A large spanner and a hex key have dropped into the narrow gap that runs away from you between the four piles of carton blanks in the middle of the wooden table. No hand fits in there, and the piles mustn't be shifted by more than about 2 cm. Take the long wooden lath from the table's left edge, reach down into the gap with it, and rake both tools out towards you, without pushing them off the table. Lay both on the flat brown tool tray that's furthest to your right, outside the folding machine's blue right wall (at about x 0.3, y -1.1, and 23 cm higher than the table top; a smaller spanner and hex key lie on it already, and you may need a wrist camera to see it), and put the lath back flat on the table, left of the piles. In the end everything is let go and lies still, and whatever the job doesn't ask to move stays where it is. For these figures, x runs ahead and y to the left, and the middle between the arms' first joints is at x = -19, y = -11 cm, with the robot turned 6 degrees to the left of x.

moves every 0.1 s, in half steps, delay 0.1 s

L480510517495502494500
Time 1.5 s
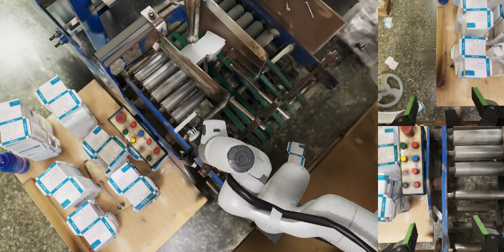C575 R501772308466589530566500575088e627724227 L403767196465587534565497576088e526725111

L460518530488502489500
L424530558478504479500
L407534572474504475500
L399536579473504473495
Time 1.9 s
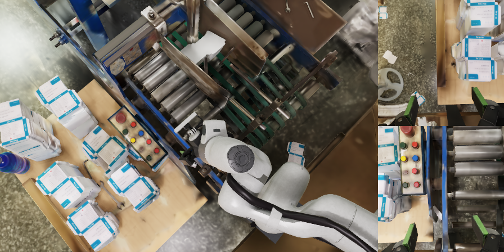C575 R501772308466589530566500575088e627724227 L393773203475594525566498575088e510711121

L404532575473506473495
L411536569473506473495
L410544570473504473500
L417564566474504475500
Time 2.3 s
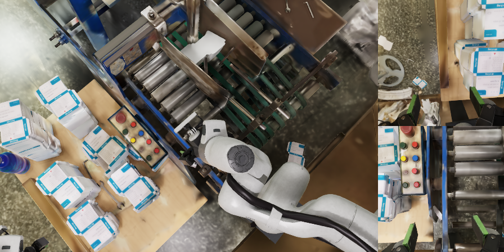C575 R501772308466589530566500575088e627724227 L374783219495600505569500573082e476699148

L426572561474506475500
L444590552476506478500
L453600547478504479500
L474610535482504481500
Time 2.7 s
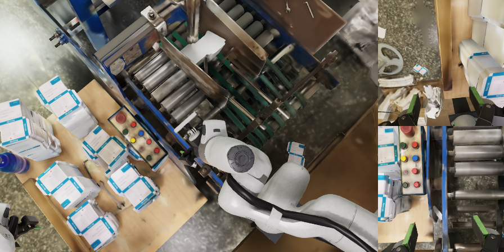C575 R501772308466589530566500575088e627724227 L361799230511599489571500570082e450707170

L482612528484502484500
L492616522487502487500
L497620518487502487500
L497602515488502489500
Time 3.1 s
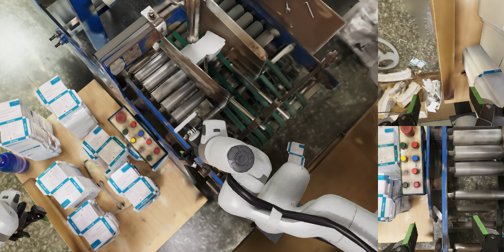C575 R501772308466589530566500575088e627724227 L358828236524594475573500569082e433724185

L496582514491502492500
L498550510493502495500
L499536506495502497500
L498516504
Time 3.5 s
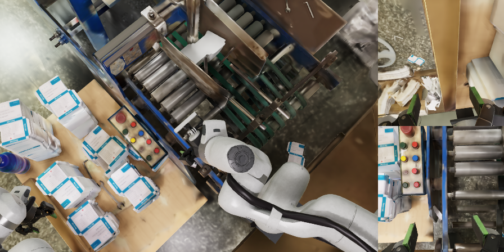C575 R501772308466589530566500575088e627724227 L358844238529591469574500567082e427735192

L497502503
L500496500
hold
hold
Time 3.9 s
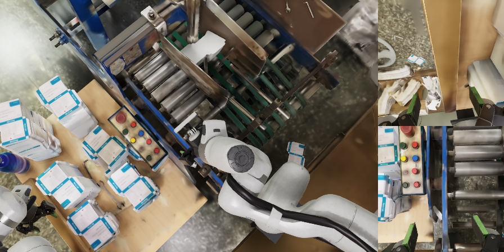C575 R501772308466589530566500575088e627724227 L357845238529590468574500567082e426737193

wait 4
L504524499
L509546498
L510572497
L507578496
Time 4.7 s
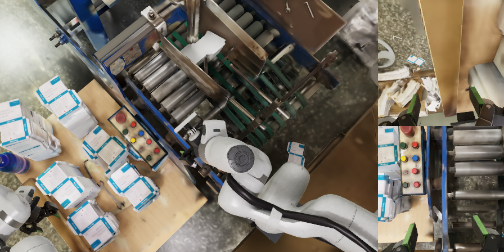C575 R501772308466589530566500575088e627724227 L359852238529590468574500567082e425738194

L505564496
L503548497
L500528500
L500522500
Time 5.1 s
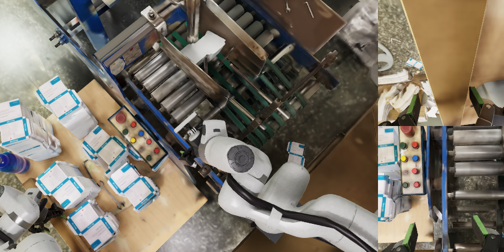C575 R501772308466589530566500575088e627724227 L360863237529590468574500567082e424743195

L500514500500498500460
L498508501500498500460
L498502501502500499460
L500502503502500499460
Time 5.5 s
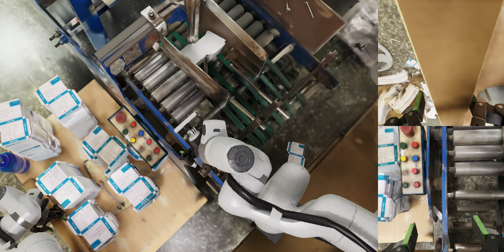C575 R501772308466589530566500575088e627724227 L360866237529590468574500568068e423744195

L497502500500500500460
L496502498500500500460
L496502498500500500460
L497502497500500500460
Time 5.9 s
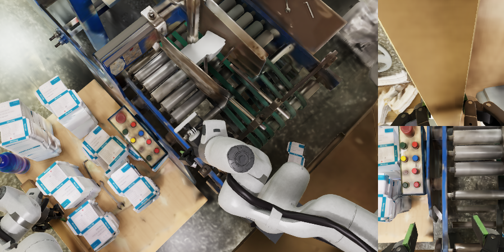C575 R501772308466589530566500575088e627724227 L361866237529590469574500568047e423744195

L497502497
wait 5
L491474495503502500490
L484448490506506501490
L482396484515512503490
L488364479521518503490
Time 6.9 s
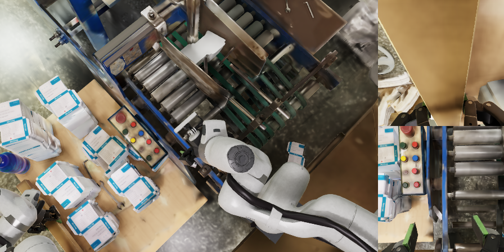C575 R501772308466589530566500575088e627724227 L357860236528592471576498565047e424740192

L499358480531524503490
L507372484537528503490
L513386487539530504490
L515384487538532505490
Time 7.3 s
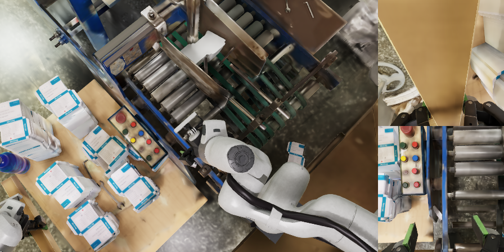C575 R501772308466589530566500575088e627724227 L354835232521597486586488550047e432722181

L514380488539530504490
L512380490539530504490
L512382490539530504490
L514380491539530504490
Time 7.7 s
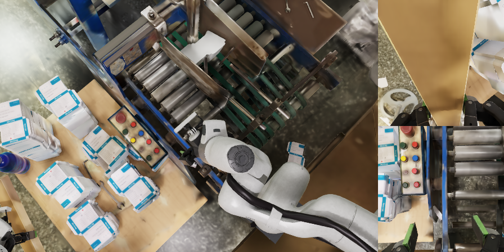C575 R501772308466589530566500575088e627724227 L356807229517598513596481520047e446708166

L516380492539532504490
L514378488539532504490
L516380494539532504490
L517382499539532504490
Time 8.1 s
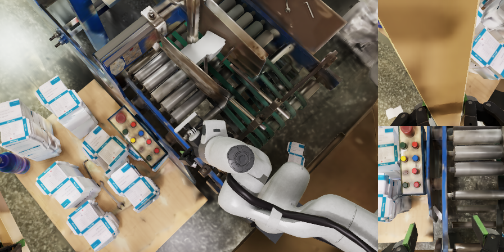C575 R501772308466589530566500575088e627724227 L357783226519591536598483491047e454703158

L526388507539532504490
L530388511541532502490
L539394522541532502490
L547400531539532504490
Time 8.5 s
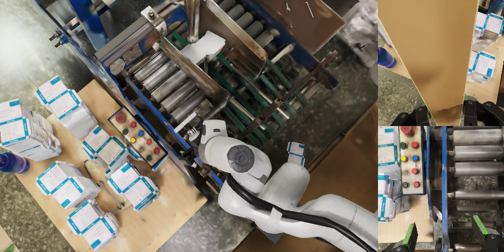C575 R501772308466589530566500575088e627724227 L362760227527578556593493464047e458701155

L561410548539530504490
L573414559539530504490
L585434577537528503490
L595452590534526503490
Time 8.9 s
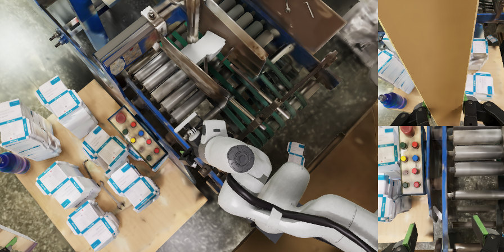C575 R501772308466589530566500575088e627724227 L374742237539562568582510444047e460700154

L600472599528522503490
L596482597525518502490
L596492597521516503490
L597500598518514500490
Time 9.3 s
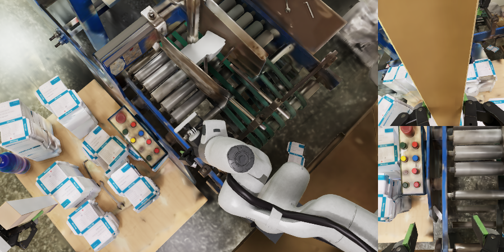C575 R501772308466589530566500575088e627724227 L394738258550549572571524434047e466699155

L583500584516510500490
L568496569514508501490
L544494544511506501490
L538492533507504499490
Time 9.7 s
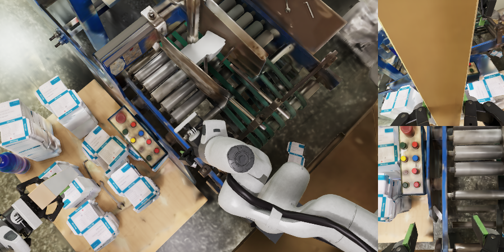C575 R501772308466589530566500575088e627724227 L409740274555542572565532431047e469699156

L520492517
L509492505
L504490499
L507490499
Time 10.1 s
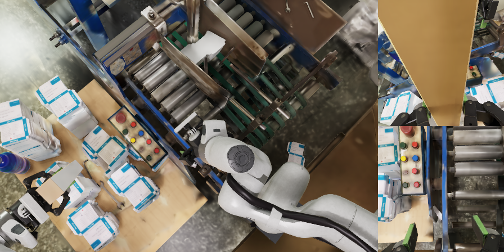C575 R501772308466589530566500575088e627724227 L412740277556541572564533431047e469699157

L508490501
L508490501
L506492501
L503496500
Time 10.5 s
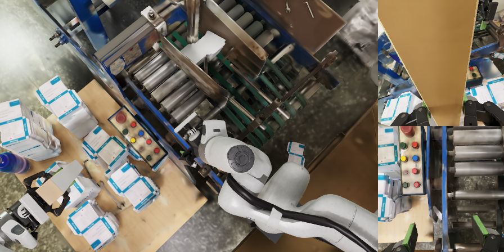C575 R501772308466589530566500575088e627724227 L412739277556541572564534431047e470699156

hold
hold
L500522500
L500544500
L498582501
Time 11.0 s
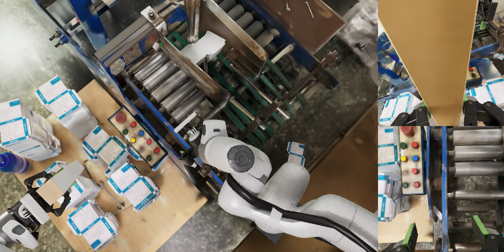C575 R501772308466589530566500575088e627724227 L413740277556540572564533431047e470699156

L500602503
L500612503
L498606501
L497602503
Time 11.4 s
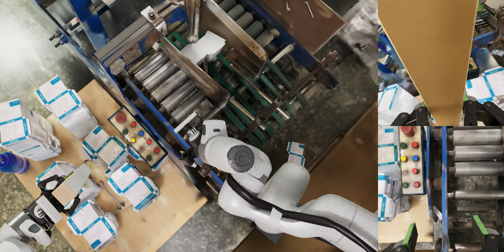C575 R501772308466589530566500575088e627724227 L413760277556540572565533431047e467700158

L498604501
L500606503
L500604503
L500588503
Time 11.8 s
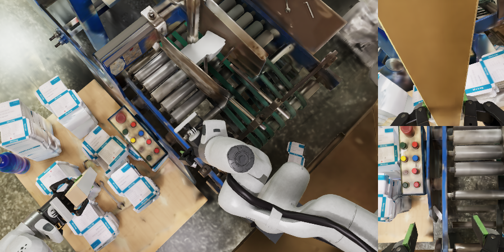C575 R501772308466589530566500575088e627724227 L413785277556540572565533431047e459702163

L500574503
L498548501
L500536500
L501516502
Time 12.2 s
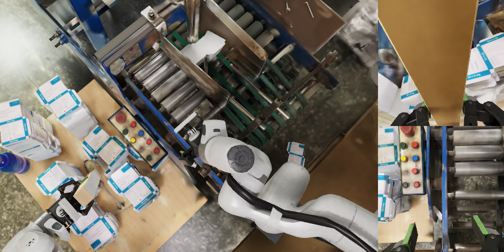C575 R501772308466589530566500575088e627724227 L412800277556540572565533431047e453705167

L501504502
hold
hold
hold
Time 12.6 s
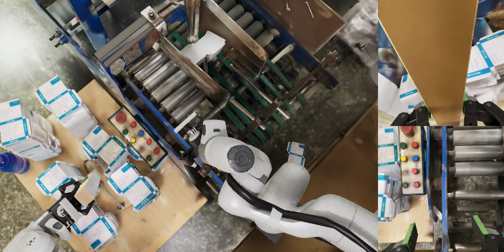C575 R501772308466589530566500575088e627724227 L412801277556540572565533431047e452705168

L502506499
L502512499
L500512500
L500512503
L500512503
L501512502
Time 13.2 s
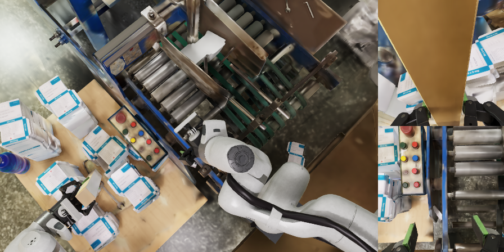C575 R501772308466589530566500575088e627724227 L413803277556540572565533431047e451706168

L500512500
L500514500
L500514500
L500500500
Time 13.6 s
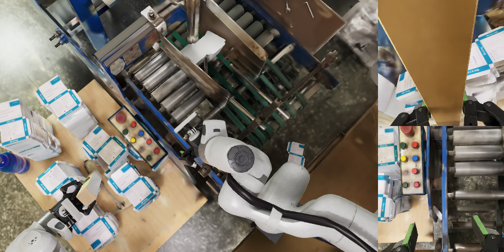C575 R501772308466589530566500575088e627724227 L413804277556540572565533431047e451706169

hold
hold
hold
hold
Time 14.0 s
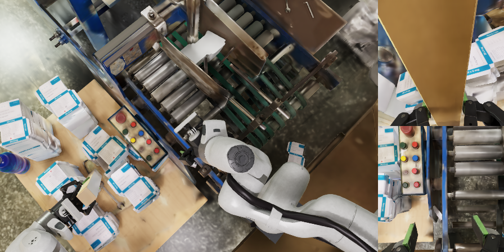C575 R501772308466589530566500575088e627724227 L413804277556540573565534432047e451706168

L509496492500502497490
L516492484501502494490
L528492469501502494490
L534494459497500497490
L547496448496500495490
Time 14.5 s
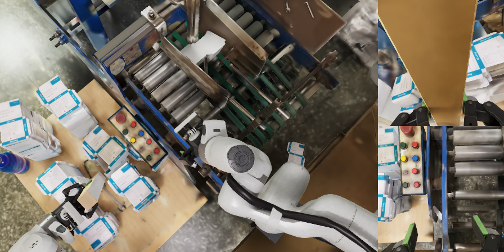C575 R501772308466589530566500575088e627724227 L417803273558539572565531431047e454705166

L554496442495500494490
L549496433494502492490
L541496430493500495490
L542494434495500494490
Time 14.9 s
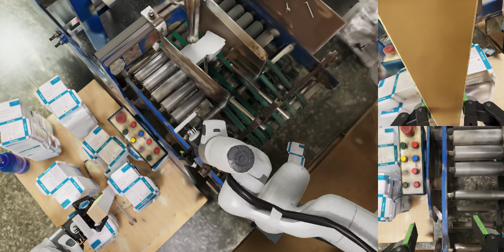C575 R501772308466589530566500575088e627724227 L427802261560540570566526429047e463701160

L553496438495500494490
L558496441495502494490
L554496440493500495490
L545494447495500494490
